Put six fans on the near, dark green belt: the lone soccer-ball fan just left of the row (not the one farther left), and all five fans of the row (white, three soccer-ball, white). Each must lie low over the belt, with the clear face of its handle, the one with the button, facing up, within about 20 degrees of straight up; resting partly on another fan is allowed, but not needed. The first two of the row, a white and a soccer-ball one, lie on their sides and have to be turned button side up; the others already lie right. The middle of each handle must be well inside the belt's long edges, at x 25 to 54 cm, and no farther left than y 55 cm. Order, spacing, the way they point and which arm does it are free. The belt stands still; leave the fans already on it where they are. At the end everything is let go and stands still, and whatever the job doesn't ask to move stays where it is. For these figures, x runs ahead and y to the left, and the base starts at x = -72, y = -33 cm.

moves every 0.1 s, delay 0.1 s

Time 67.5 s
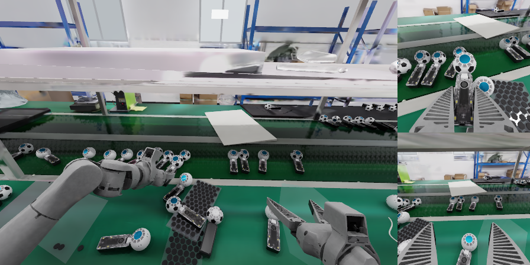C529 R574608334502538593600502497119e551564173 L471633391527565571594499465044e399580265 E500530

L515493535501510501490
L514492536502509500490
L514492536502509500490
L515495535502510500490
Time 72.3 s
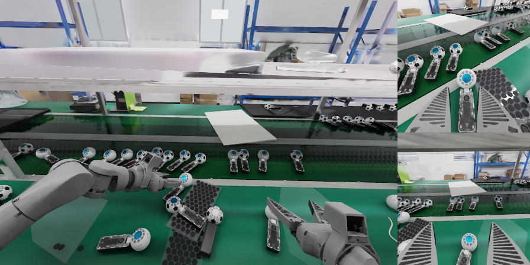C529 R574608334502538593600502497119e551564173 L476637381545564562581499442064e390571259 E500530

L498502496
L498501497
L498501497
L498501497
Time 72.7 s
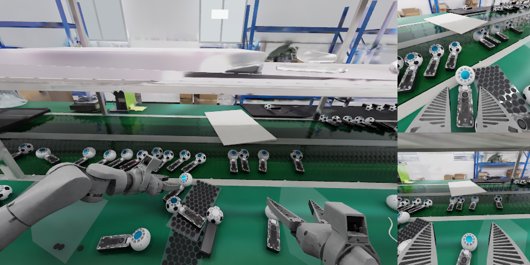C529 R574608334502538593600502497119e551564173 L475638378545564562581499442064e389570257 E500530

hold
L499499501
L499498503
L499498503
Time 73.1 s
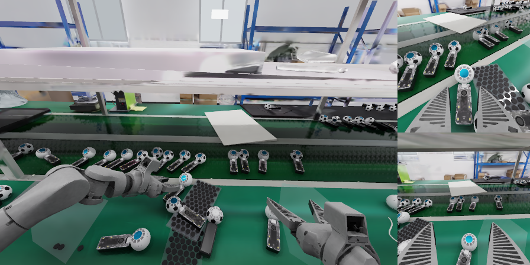C529 R574608334502538593600502497119e551564173 L475638378545564562581499442064e389570257 E500530

L499498503
L499498503
L499499502
hold
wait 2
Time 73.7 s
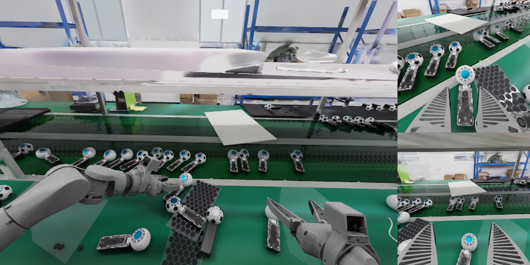C529 R574608334502538593600502497119e551564173 L475638378545564562581500442064e390571258 E500530

hold
L507508508
L514517517
L516517522500499499500
L515515524
L510516517
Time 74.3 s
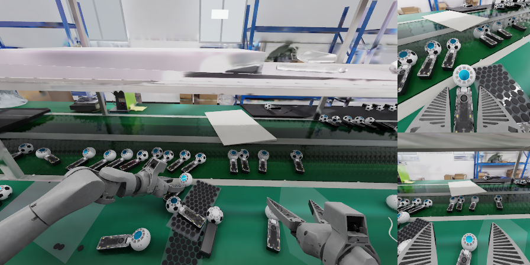C529 R574608334502538593600502497119e551564173 L481646385544565562581499442064e394575263 E500530

L505516510
L503519502
L502520500
L501512499499500500460
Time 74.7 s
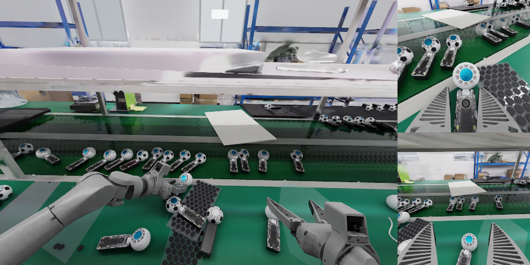C529 R574608334502538593600502497119e551564173 L481653388544564563582500442064e397578266 E500530

L501505498499500500460
L501502499499500500460
L501501498500500500460
L500501498500501500460
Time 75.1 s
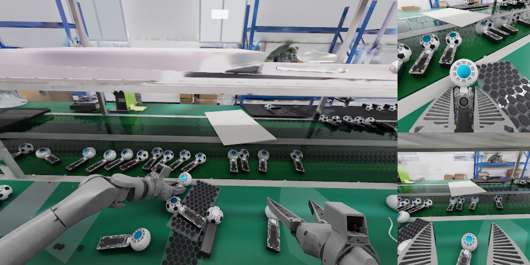C529 R574608334502538593600502497119e551564173 L482654388544564563582499443045e397578266 E500530

L500502498
L498494501
L495486503
L498474506
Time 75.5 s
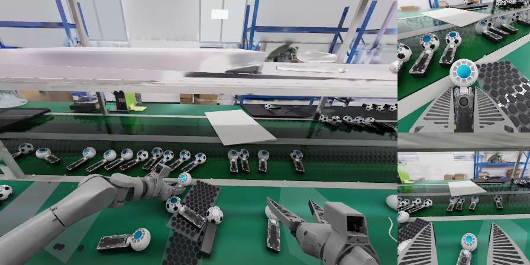C529 R574608334502538593600502497119e551564173 L480653388544565562582500442045e397577267 E500530

L504468508
L509461513
L512456518e509502519
L509469513e508503513
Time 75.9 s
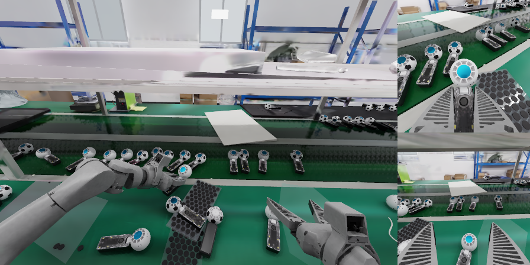C529 R574608334502538593600502497119e551564173 L482639392544565562581499442045e397576270 E500530

L506486505
L502497500
L501497501
L500497501
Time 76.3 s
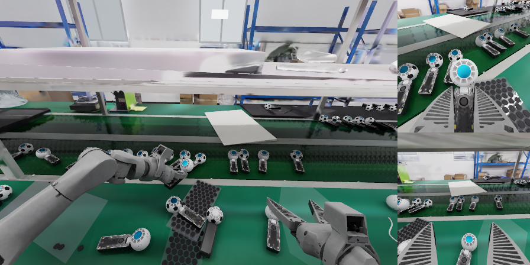C529 R574608334502538593600502497119e551564173 L484636393545565562581499442045e398577273 E500530

L500497501
L500498500
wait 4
L510500509500498500490
L521500519500497500490
